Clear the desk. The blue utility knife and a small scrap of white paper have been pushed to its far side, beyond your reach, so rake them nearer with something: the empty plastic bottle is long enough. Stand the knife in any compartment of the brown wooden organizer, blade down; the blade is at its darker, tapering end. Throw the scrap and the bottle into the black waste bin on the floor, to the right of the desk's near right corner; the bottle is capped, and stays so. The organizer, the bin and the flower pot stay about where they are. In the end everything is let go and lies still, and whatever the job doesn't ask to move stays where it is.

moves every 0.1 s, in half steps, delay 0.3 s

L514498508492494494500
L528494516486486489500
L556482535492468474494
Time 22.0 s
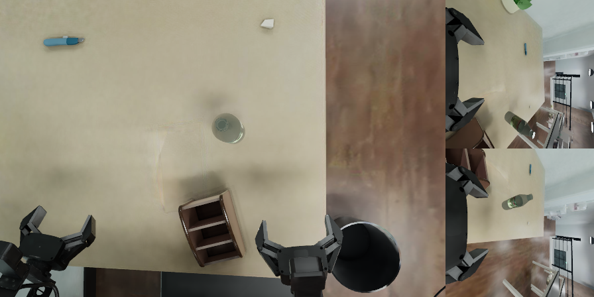C581 R506663228490560580599501511107e517654112 L392665228512560579599499486106e377656115

L532492524494474481494e560514547
L515498514497486488495e534506525
L501498506
hold
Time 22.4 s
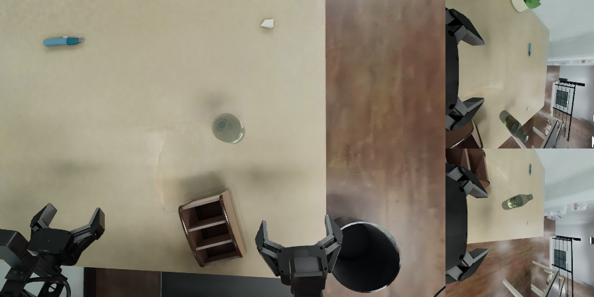C581 R506663228490560580599501511107e517654112 L397664230509564576600492495106e385660124

hold
hold
hold
L521502516503500490500
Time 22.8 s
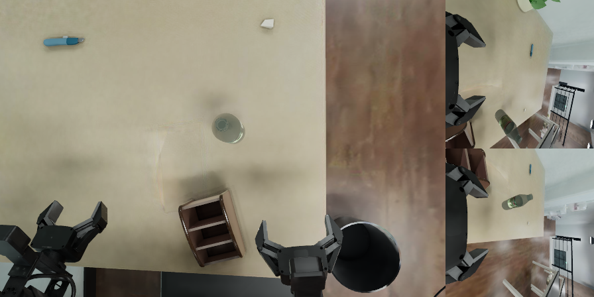C581 R506663228490560580599501511107e517654112 L399664232508565576599487502101e390660127

L542506531504500478500
L560508537500496463493
L567504540498492453493e492502511
L562504541490490450491
L560502537484490448495
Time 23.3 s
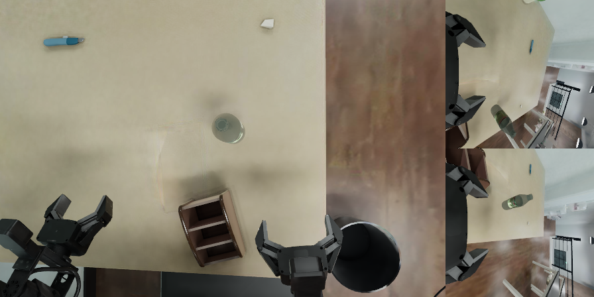C581 R506663228490560580599501511107e517654112 L405664236514562577597475502100e390660127

L554496538480486447494e497502538
L552500534474488451500e493502540
L553502532470490453494
L553498532468490453495
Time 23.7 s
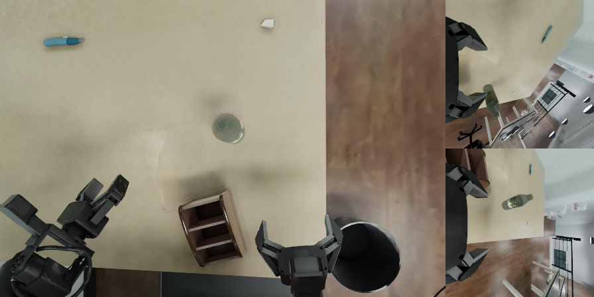C581 R506663228490560580599501511107e517654112 L417663244531559575580442513091e391661132

L554494531464492455494e499498552
L553496530463492460500e493496552
L554494528460492463494
L558492526458494463500
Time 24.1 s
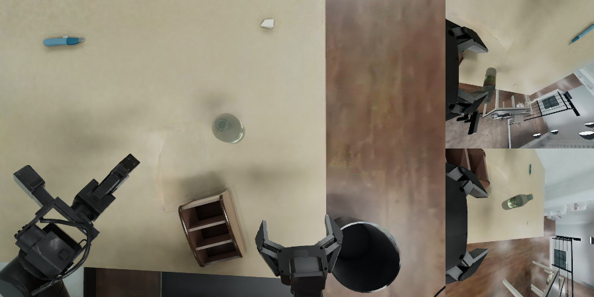C581 R506663228490560580599501511107e517654112 L428662250546561564553423535084e392661141

L558486529456492465494e501486566
L556488529454492468500e495484566
L557486528452492474494
L558484529451490476500
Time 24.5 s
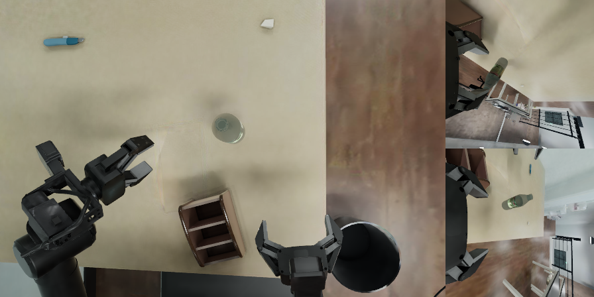C581 R506663228490560580599501511107e517654112 L439661256561563548528426561078e393659153

L561478528451486478494e503468580
L554480528448484483500e498460583
L551478526450484490494
L549478522452482491500
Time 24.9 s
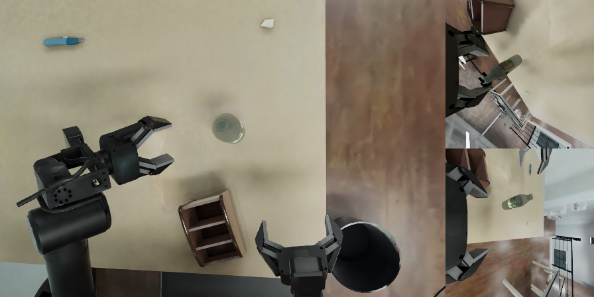C581 R506663228490560580599501511107e517654112 L450659261571564530508450586071e395655167

L545480514459484494500
L533486512466486499500e498452559
L521490508477492500500
L510494507488494503500
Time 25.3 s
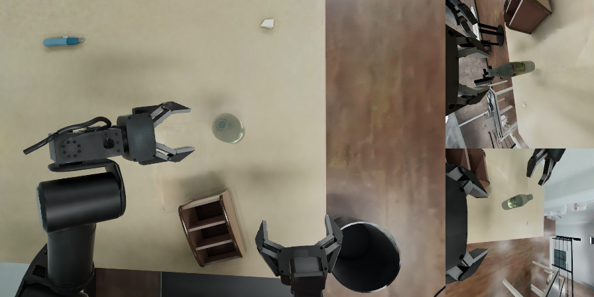C581 R506663228490560580599501511107e517654112 L460655266574565516492485599065e396646182

L506500502494496501500
L506500499e492494507
Le489496504
L496500502
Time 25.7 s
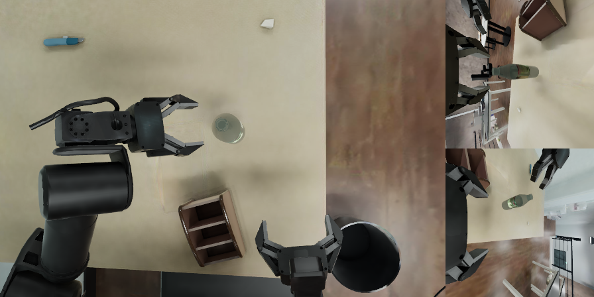C581 R506663228490560580599501511107e517654112 L464653267573567511486499599065e397640189

hold
hold
hold
hold
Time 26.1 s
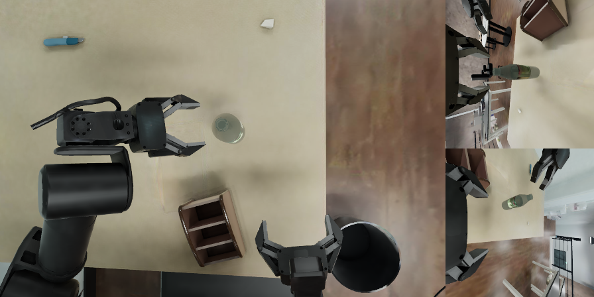C581 R506663228490560580599501511107e517654112 L464653267574567510486500599065e396639190

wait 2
L517514500497500510500
L533528502496500522500
L546532502496502525500
L543530502498502526500
L533528502498502519500
L525524504499502512500
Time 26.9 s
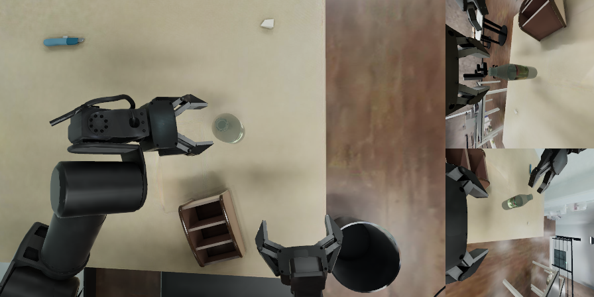C581 R506663228490560580599501511107e517654112 L468657267567574509486501599065e398636193

L510518503499500504460
L500506503500500503460
L499502502500500500460
L500502500500500500465
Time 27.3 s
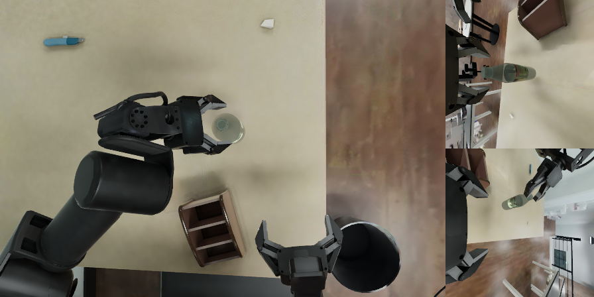C581 R506663228490560580599501511107e517654112 L475662268559580508486501599060e399629199

L500502500500500500472
L500502500500500500473
L500500500500500500473
L500496500
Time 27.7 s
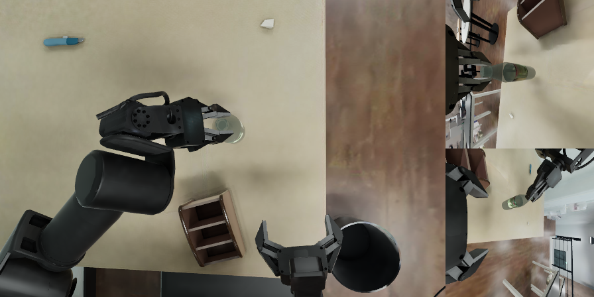C581 R506663228490560580599501511107e517654112 L475662268558581508487500599028e399628199

L500494500
L500494500e491490508
Le491490508
L498498503
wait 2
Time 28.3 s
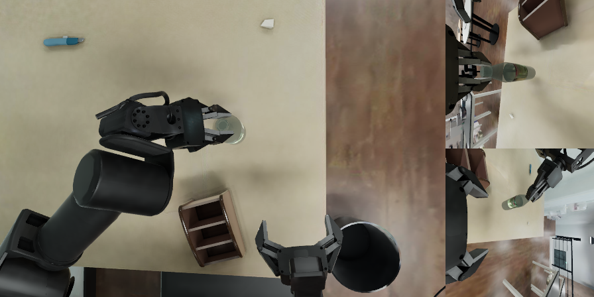C581 R506663228490560580599501511107e517654112 L475662268559581507487501599028e399627200

hold
L474476505502506507490
L448454513506510512490
L411462526515520524490
L392486524519530534490
L371506526523536542490
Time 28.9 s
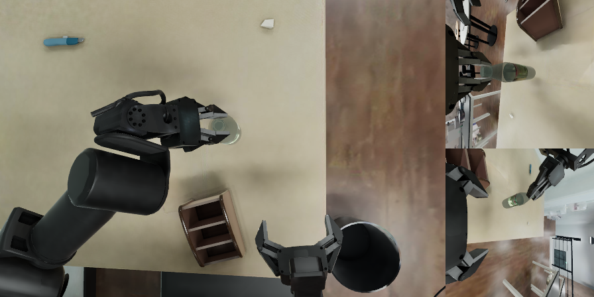C581 R506663228490560580599501511107e517654112 L471659268556582506489500599028e395625201

L366512525524540545490
L361518526522542547490e409454502
L364516525524542548490e412450497
L361518528525540546490
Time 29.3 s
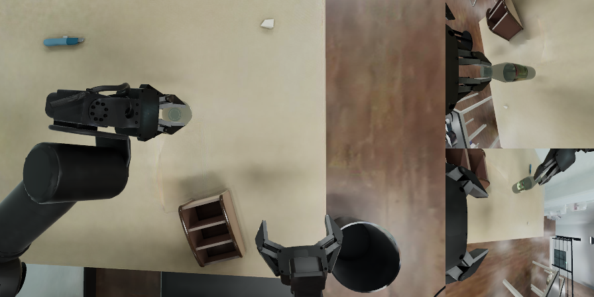C581 R506663228490560580599501511107e517654112 L449657273536593508514486598028e380617204

L362524527524540545490
L358532529522540547490
L362534531522540544490
L363540532520538543490
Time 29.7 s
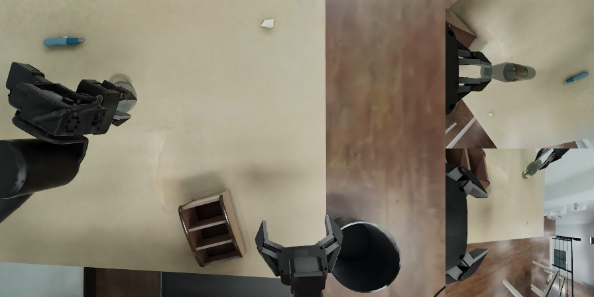C581 R506663228490560580599501511107e517654112 L421660278508598518549480585028e363609203

L362546531520534543490
L366552532519532542490
L368556533517532538490
L371560536517532538490
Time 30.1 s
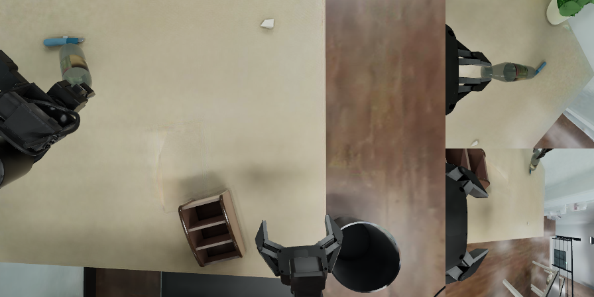C581 R506663228490560580599501511107e517654112 L394668286485592536576487563027e351606198

L369562534517530538490
L373566532515530536490
L372568531515528536490
L380566527514526535490e508542489
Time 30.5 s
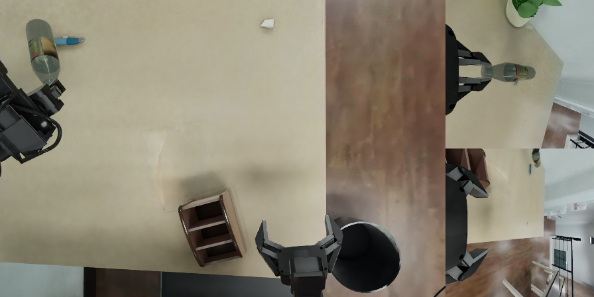C581 R506663228490560580599501511107e517654112 L368678294473579555591503541026e345605193

L387564528513526532490e520552493
L416552519509518522490
L437538510505510516490
L472518507504506508490
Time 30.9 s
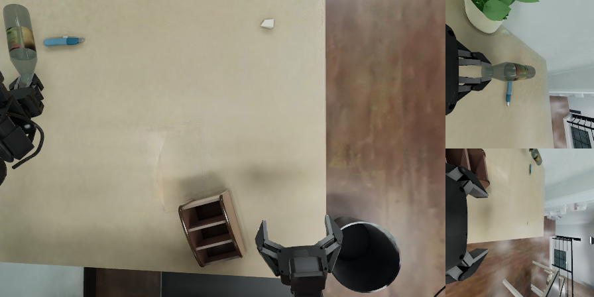C581 R506663228490560580599501511107e517654112 L344690302469564571595523521026e346610192

L490510500
hold
hold
hold
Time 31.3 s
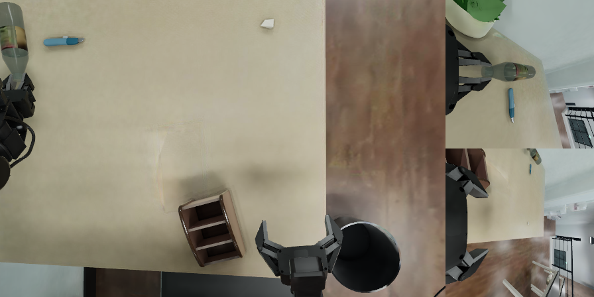C581 R506663228490560580599501511107e517654112 L333696305469558575594531515026e350616192

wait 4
L502522507500502500490
L504546515500506500490
L525538514499516502490
L539516512500524503490
Re526494499 L549502512502530501490
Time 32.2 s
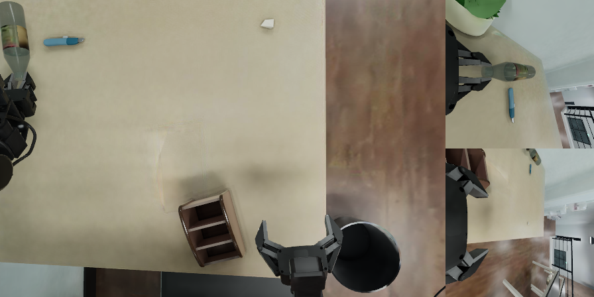C581 R506663228490560580599501511107e517654112 L334699306471558576594530514026e352618193

Re530494500 L558502509499532502490
R510502500 L566502505497534500490
R503502500 L569496504500536500490
L571498498500538500490
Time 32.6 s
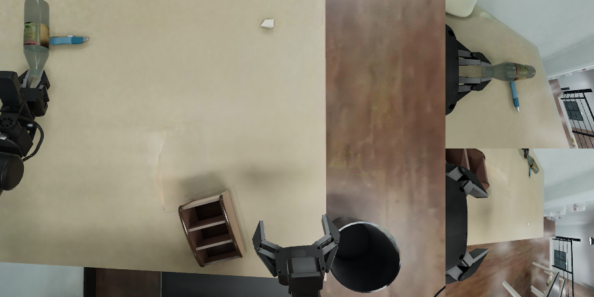C581 R505663228490559580599501512107e519654112 L343703309485557580595531496026e358621194

Re527492498 L569500494500538500490
Re534490498 L568500489500538500490
R510504500 L568500483500538500490
R506502499 L567498478500538500490
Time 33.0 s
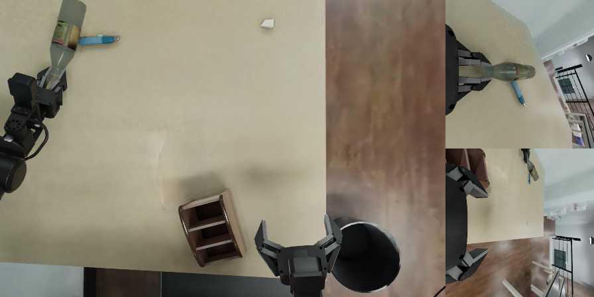C581 R505663228490559580599501512107e521654112 L358703309507558581590531470026e357621194

L565498474500536500490
Re528490499 L561498468500536500490e490506490
Re537486498 L562500464500538500490e493510490
R498508509502490497500 L556498462500536497490
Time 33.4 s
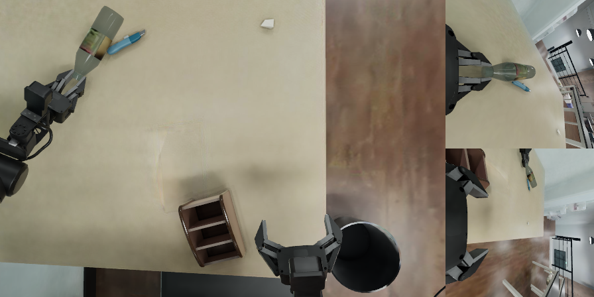C581 R506663228490559580599501512107e526652112 L372703305529558576579531446026e357621194

R484512518506480495500 L554500458501536498490
R472524527510468490500 L549500452500536500490
R462528534513458490500 L548504446499538502490
R457536540512450487495 L542502444500538500490
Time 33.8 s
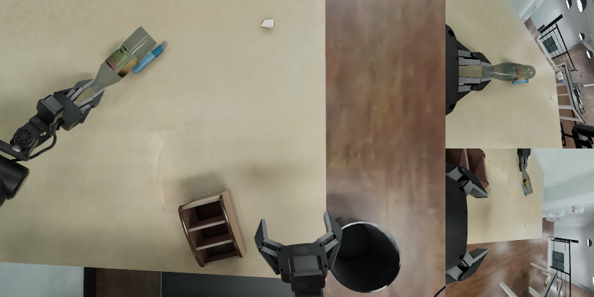C581 R505663229488558581599501514107e532650112 L384702298547558566563530428026e356622193

R455536546515446486495 L539502442500536500490
R454534551518446486494 L534504438499536502490
R456536549516446485500 L532504434499538502490
R454534551516446485500 L525504434500536500490
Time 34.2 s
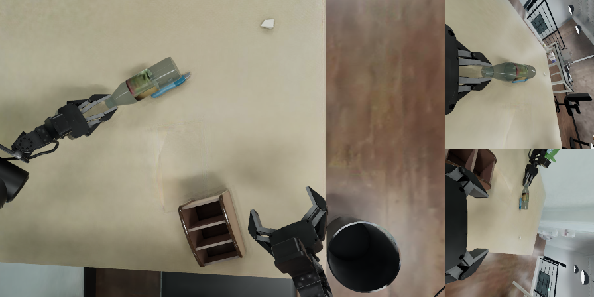C581 R498667237469551580591491541106e549642117 L395702288564557551541531414026e356623192

R456530555518446486500 L523504430500534500490
R458530556520448487495 L516504425499528502490
R458528559520448487495 L510502420499524502490
R457528558518448489494 L509476464500514500490e464480485
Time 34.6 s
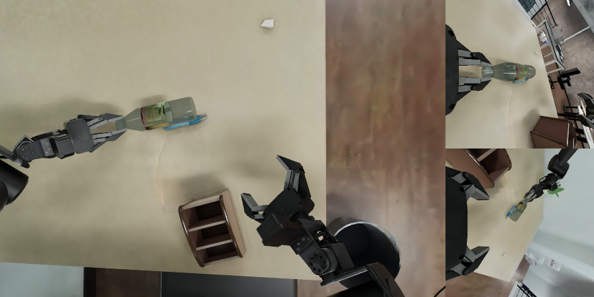C581 R487674248440545566562474574100e557637135 L403702272576557529513531406026e355623191

R460524557518452489500 L510452510500506500490e477478498
R467520550516460489500 L547434538507502498490
R472516544513466490500 L577434540512504501490
R480510533509478494500 L578446529510506500490
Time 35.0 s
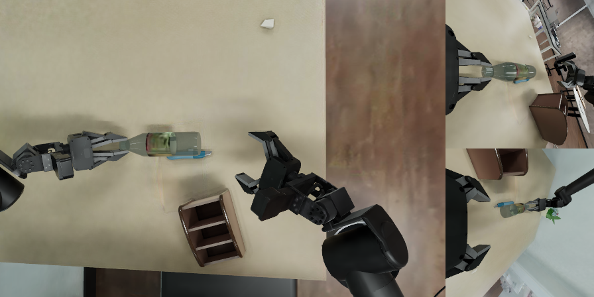C581 R478680257422544545527459587095e552640154 L405701261579559517499530405026e350620189

R488506523505486496500 L559458522508506499490
R494504511502492497500 L529482512
R498500506 L511492506
hold
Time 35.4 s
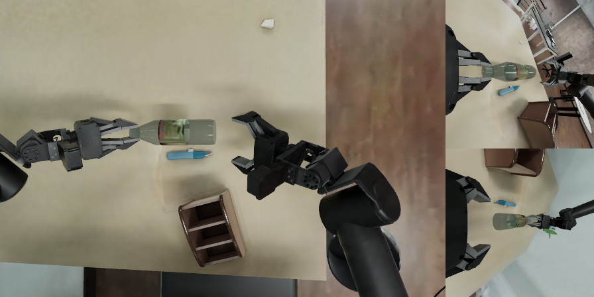C581 R472683264416545531506451587094e543640169 L417690268579558519496536407026e349615192

hold
hold
hold
hold
